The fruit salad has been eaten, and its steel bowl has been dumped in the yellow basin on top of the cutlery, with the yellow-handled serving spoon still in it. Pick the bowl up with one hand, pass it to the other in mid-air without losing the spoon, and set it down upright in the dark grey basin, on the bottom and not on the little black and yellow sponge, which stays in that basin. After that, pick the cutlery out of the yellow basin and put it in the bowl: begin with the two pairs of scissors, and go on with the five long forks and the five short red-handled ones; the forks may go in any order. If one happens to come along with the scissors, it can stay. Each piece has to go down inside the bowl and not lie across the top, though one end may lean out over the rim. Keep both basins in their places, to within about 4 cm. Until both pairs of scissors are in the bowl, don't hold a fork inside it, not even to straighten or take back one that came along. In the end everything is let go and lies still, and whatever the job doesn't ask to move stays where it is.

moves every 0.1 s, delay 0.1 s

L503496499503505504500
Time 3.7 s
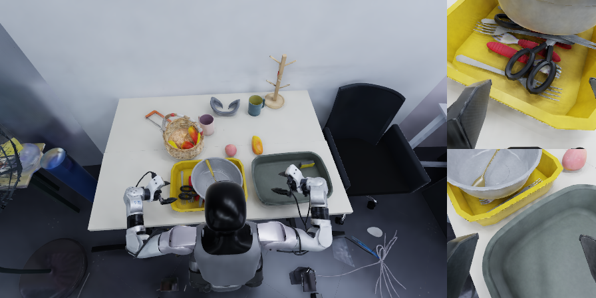C557 R556727362420550534547515587082e582712302 L444743360575556535549489414082e426719299

L506492498506510509500
L511487497511518516492
L514484496514523521492e490474504
L516483495515525523490e490468505
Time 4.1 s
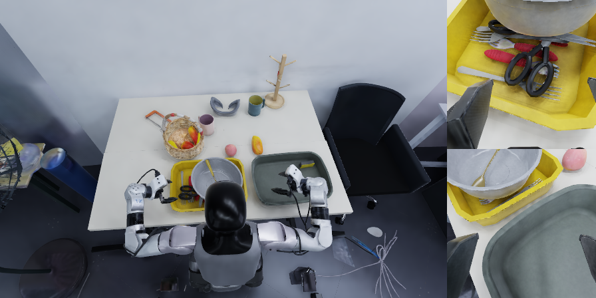C557 R556727362420550534547515587082e582712302 L447740360572563530538501407077e425717300

L518482494515526522494
L521484494515526520491
L520485495516526522494
L520489495516526523491e498468508
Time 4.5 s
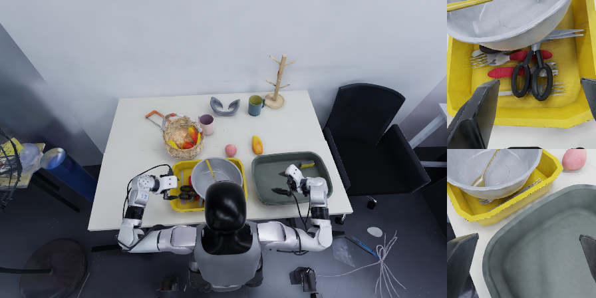C557 R556727363420550534547515587082e582712302 L455731359559578521499526404064e422705302

L521493494515526523494e499466509
L523497493515526522492
L525501492514526521494
L521507493514524522492
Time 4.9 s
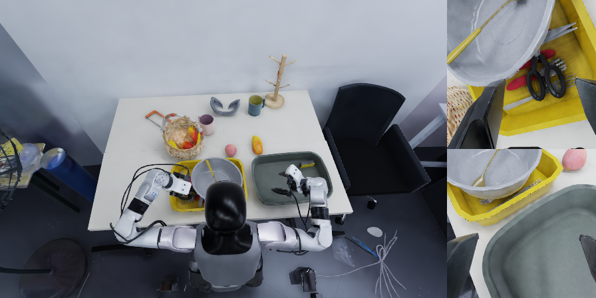C557 R556727363420550534547515587082e582712302 L463727358544588521464538415056e422697306

L518511494512522523494
L514514494509518519494
L510512496509514517500e506500518
L503509498505507511500e503495508
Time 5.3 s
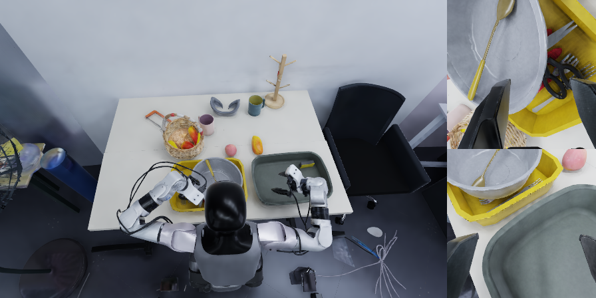C557 R556727363420550534547515587082e582712302 L472728356528593525433537435048e424698313

L500505500502502505500
L498504502
L498501503
L499501503
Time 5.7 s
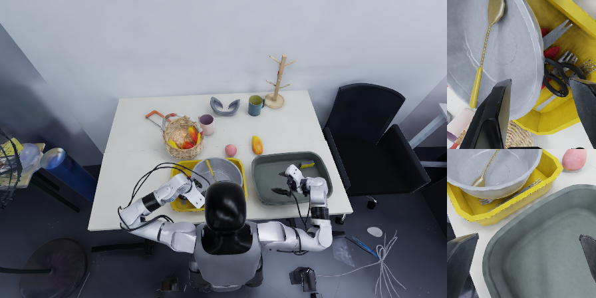C557 R556727363420550534547515587082e582712302 L473730355523594526428534440047e424697315

L499500503
L499500503
L500500503
L500500502
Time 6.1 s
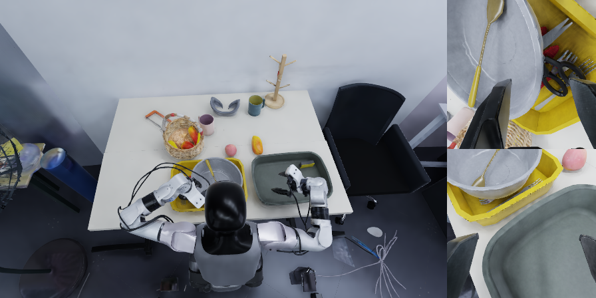C557 R556727363420550534547515587082e582712302 L473730355522594526428534439047e424697315

hold
hold
hold
L501509502
L502519505
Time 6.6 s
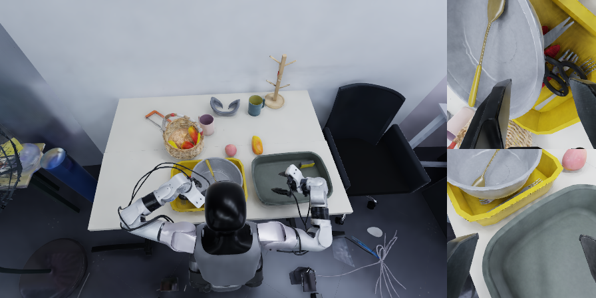C557 R556727363420550534547515587082e582712302 L473731356523594527429535439047e424698316

L504526506
L504527506
L503520504500500501489
L502514503500500501489e501501503
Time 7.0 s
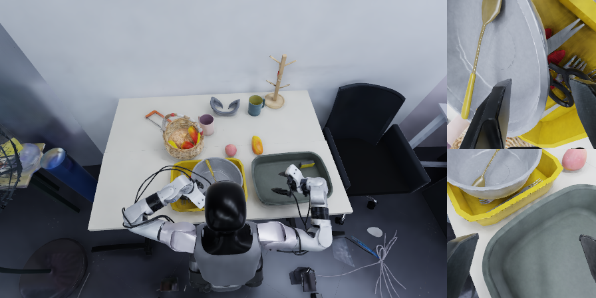C557 R556727363420550534547515587082e582712302 L475738358523594527429535439045e425701317

L501507501500500500460e501497502
L500505500499500500463
L500503499499500500477
L501501499500500500490
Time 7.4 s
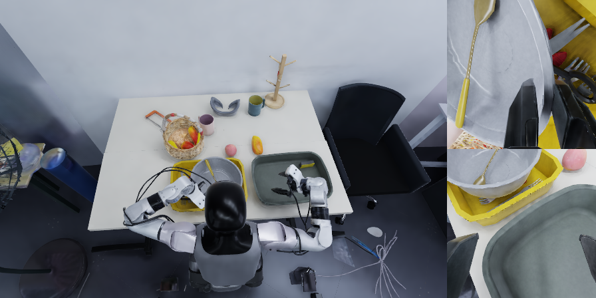C557 R556727363420550534547515587082e582712302 L475741358522594527429534439010e425702318

L501501498500501500491
L501501499500501500491
R499499500504495494500 L502490500500504499491
R497497501509490489500 L504480501500508498491
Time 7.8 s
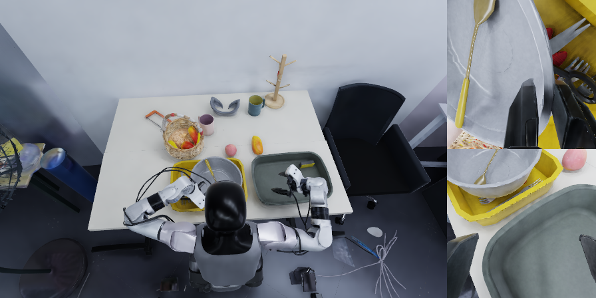C557 R556727363420550534546514588082e582712302 L475741358522594527428534439010e426702319

R495496501515483481493 L513474507500514495491
R493494501518479477493 L522473514502518493491
R493494501520477474491e505481502 L530479519502521491491
R493494501521476473495e505479502 L532485521502523492491
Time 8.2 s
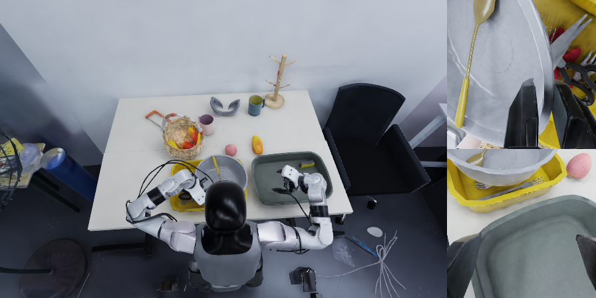C557 R554725363426560530530490595075e583710303 L479734361530593522421537452010e428701323

R492494501522475473493 L532490521501523492491e523499529
R492494502522475474495 L530491520501522493491e524494527
R493494502522476473492 L523493515500517493491
R494494503522476473494e502482502 L520494510500513493491
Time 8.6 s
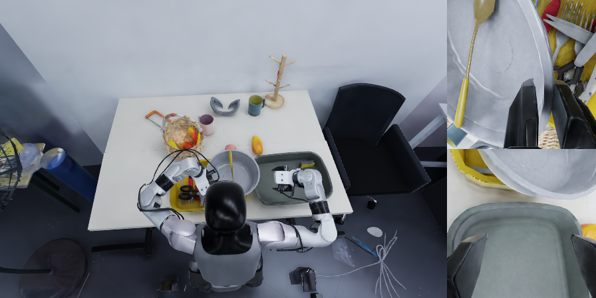C557 R551723363438573528495461592066e584704304 L490731369541590514414543474010e435702333

R494494503521476473492e502481502 L512493505501507495491
R494493502521476473495 L508491503501504496491
R493494502521476474493 L506492501501502497491e500489501
R494493503522476473495 L506491500501502496491e499488501
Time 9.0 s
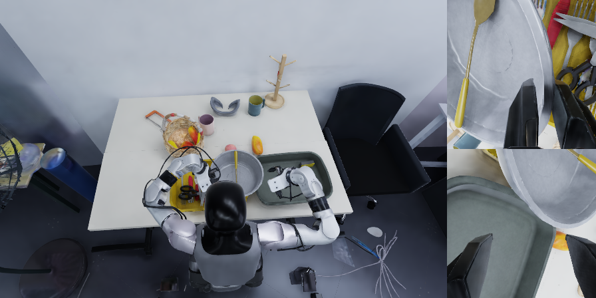C557 R548721363454582533456447572057e584699305 L492732370543590510413544480010e439702336

R494491504522476474493 L506492499501502496491
R495492504521477474495 L507493498500502496491
R496493504518481478494 L506493500501501497491
R497494503515484481500 L504494501
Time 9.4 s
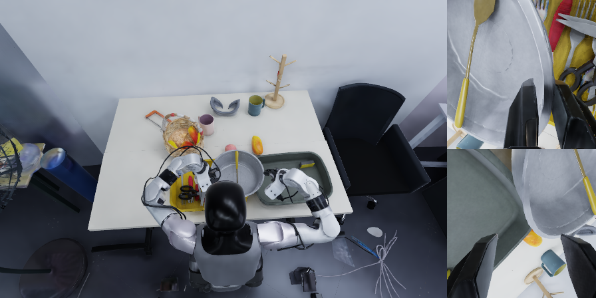C557 R546719363468584544424449541049e584697306 L493731370545589510413546481010e439700336

R499496502509491489500 L502495501
R500497501505496495500 L501498500
R500498501
R500498501
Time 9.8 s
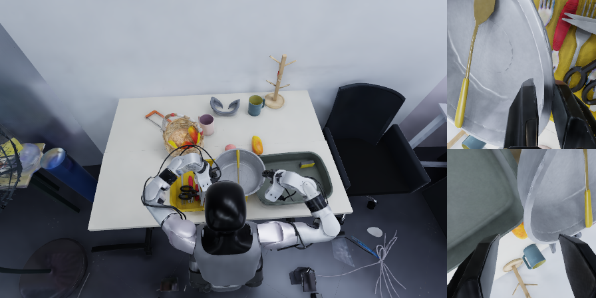C557 R545719363473582550414456526046e584697307 L494730370546588511414548482010e439700336

hold
R501499501
hold
hold
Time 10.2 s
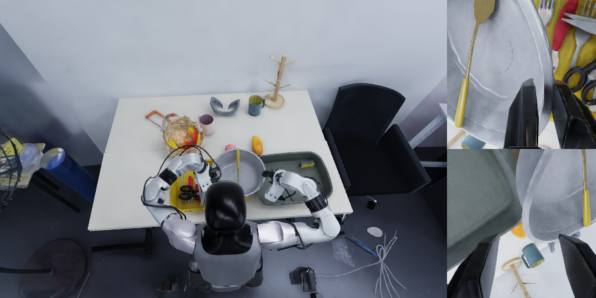C557 R545718363473582550414456526046e584697307 L494730370546588511414547482010e439699336

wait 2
R497510502500500499500
R493520504500500498500
R490527505
R489528504
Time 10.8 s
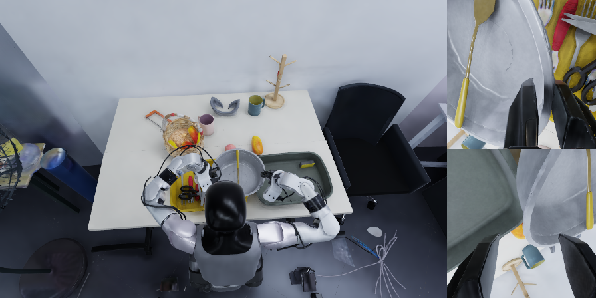C557 R544722364474582551414456526046e584697307 L494730370546588511414547482010e439699336

R491522503499500499490
R494516501499500499490
R497509500499500499460
R498506499499500500463
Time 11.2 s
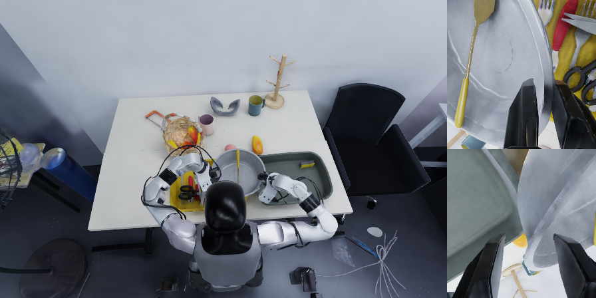C557 R541728365475583550414457526031e584699309 L494730370546588511414547482010e439699336

R498502500500500500477
R501502499499500499492
R501502499499500498492
R501502499499500498492
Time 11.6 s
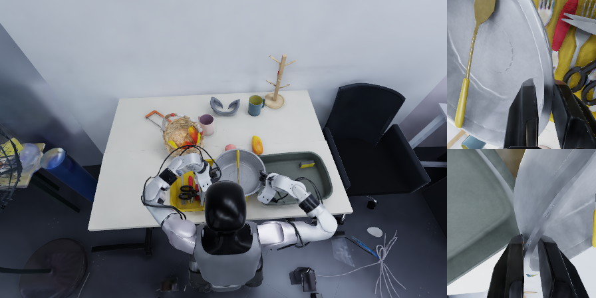C557 R540729365473582551414456526009e584700309 L494730370546588511414547482010e439699336

R501502499
R501502499
R501501499
R501501499
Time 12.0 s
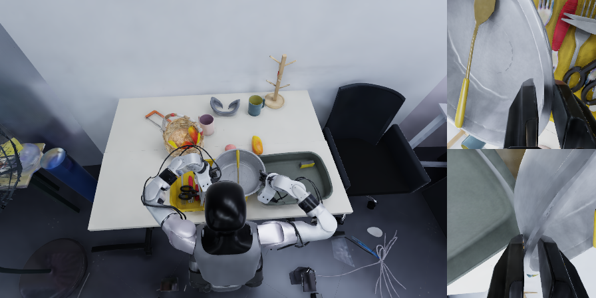C557 R540729365474582550414456526009e584700309 L494730370546588511414547482010e439699336

hold
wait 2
L500499500500500499535
L500499500500500500535
R496498501501499503493 L498501500500500501526
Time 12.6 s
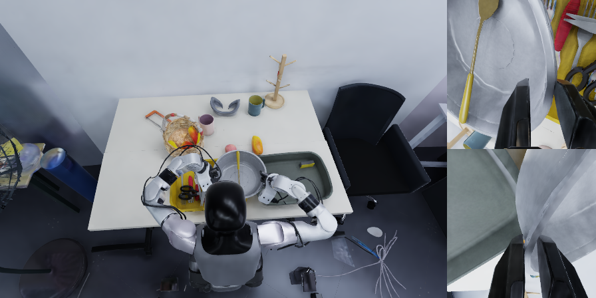C557 R542730364478585549412461528008e584699309 L494729370547587511414549483027e439699336

R495493505503500505493 L498503499499500501507
R496494504503500504493 L498504499
R498496503502500503493 L498503499
R499498501 L499503499
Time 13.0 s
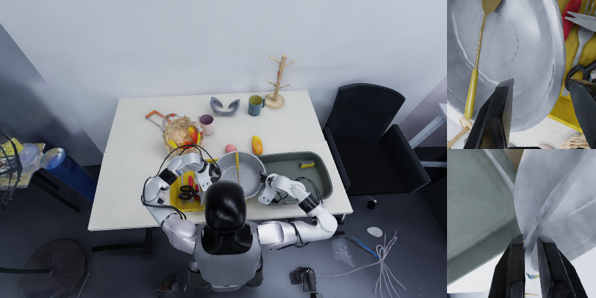C557 R541730364476583549412459526008e584699309 L494729370547587511414549483043e438699336

L490486498
L482469497
L474463499498492496500
L471468500495485491500
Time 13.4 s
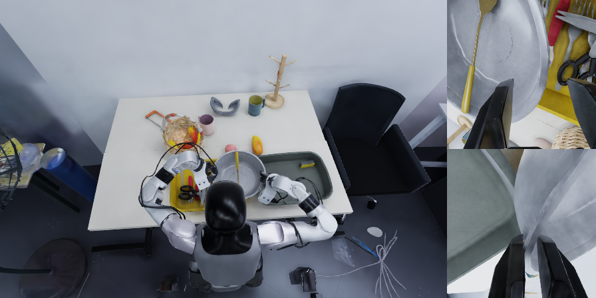C557 R541729364475583550413458526008e584700309 L489724370546588511414547481043e436697334

R511500499500503500493 L470482502492475486500
R522500497500506500493 L473490503491470482500e475491466
R538498496500510500493 L474495505490467480500e477491464
R547493497503512500493 L474498506490466480500
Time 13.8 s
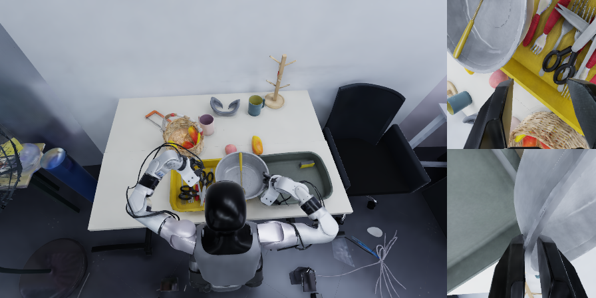C557 R546731363477584549415458531008e584700305 L477717371555581520433557453043e429693324

R555492497503513500493 L475504505489466480495
R558492496503513499493 L474504506489466481495
R560494495502514498493 L474506507490466480500
R559496493501514498493 L473508507490465480500
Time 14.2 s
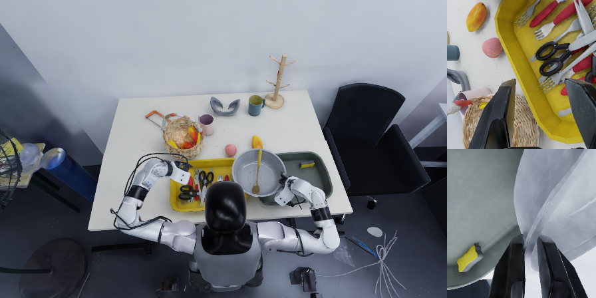C557 R563730362483583553422456544008e584704298 L465719373561571535473561425039e424689312

R556502493501514499493 L473511507490465480500
R553507493501513499493 L473512507489465481500
R538519495500508499493 L472514507489465481500
R525529496499503498493 L471515506489464481500
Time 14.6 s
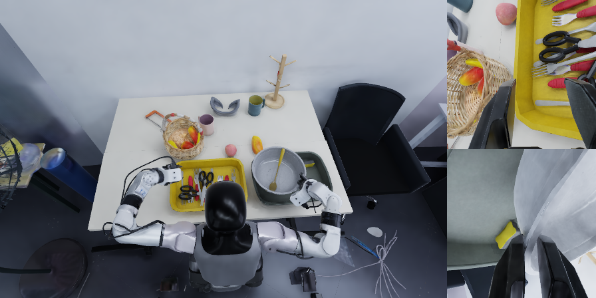C557 R584732361494582557431455557008e584707295 L454723374557561555525551417039e424685304

R510532498 L470517505489463481494
R504533497 L469517505488463481494
R500520498 L468518504488463481495
R499509499 L467518504488464482500
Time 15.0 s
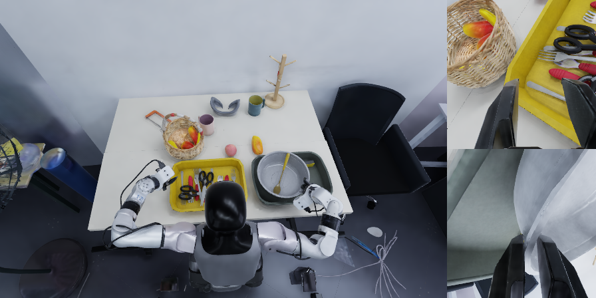C557 R587741361494582557432455558008e582711295 L445728375547556568563533430034e424683301

L466518503488464482500
L466518503488465483500
L470517501489470486500
L475515500490474488500
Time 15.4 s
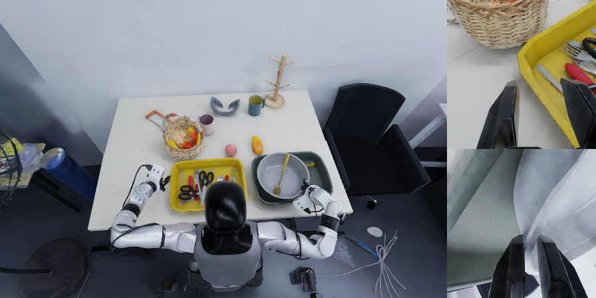C557 R587743360494582557432456558008e582712295 L435734376530556577591508459032e424683301

L484511498493484493500
L490508497496492497500
L495505497
L495504498
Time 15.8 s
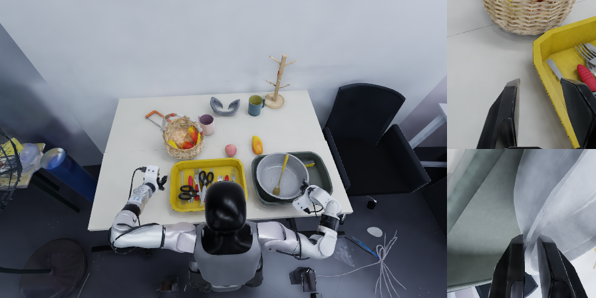C557 R586743360494582556431456557008e582712295 L431736375522558578597497475032e424683301

L496503498
L496503498
L496503498
L497502499
L498500500
